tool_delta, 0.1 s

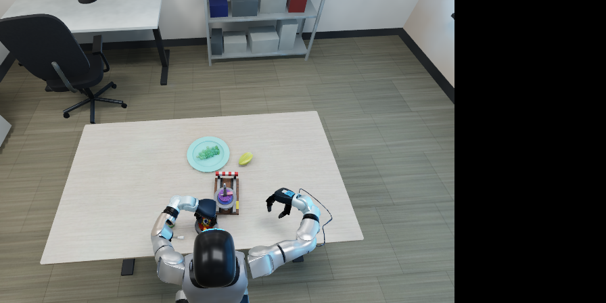R 198 1065 399, -47 58 -67, -81 1 59, 38, tips -56 58 113, -53 104 120, -62 49 36. L -109 1121 375, -11 98 -19, 95 5 -30, 35, tips 3 60 124, 3 104 131, 42 42 54. Camera 1215, -1 83 56, 100 1 0

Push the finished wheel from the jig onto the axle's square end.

R500500500500500500505t500501500i500499500m500500500 L487507466496502494486t500500500i500500500m500500500
